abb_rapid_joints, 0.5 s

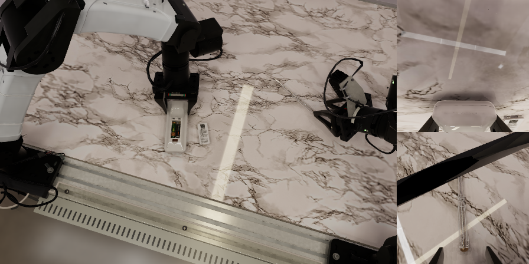R joints 12 95 33 10 -33 -34, 322 -245 41, 40 64 -65, 84 -54 -1, 43. L joints -46 129 94 -66 18 -57, 231 95 15, -33 -10 -94, 24 -97 2, 51. Camera -101 -39 701, 39 9 -92, 28 -96 2
T_ROB_R: MoveAbsJ [11.6,94.9,33.4,9.8,-33.5,-33.7], vmax, fine, tool0;
T_ROB_R: g_MoveTo 43.2;
T_ROB_L: MoveAbsJ [-45.8,129.2,94.2,-65.5,18.1,-57.5], vmax, fine, tool0;
T_ROB_L: g_MoveTo 50.9;

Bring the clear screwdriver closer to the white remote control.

T_ROB_R: MoveAbsJ [13.8,98.3,35.4,12.2,-32.7,-32.4], vmax, fine, tool0;
T_ROB_R: g_MoveTo 43.6;
T_ROB_L: MoveAbsJ [-46.0,129.7,93.7,-66.3,17.2,-56.8], vmax, fine, tool0;
T_ROB_L: g_MoveTo 29.9;
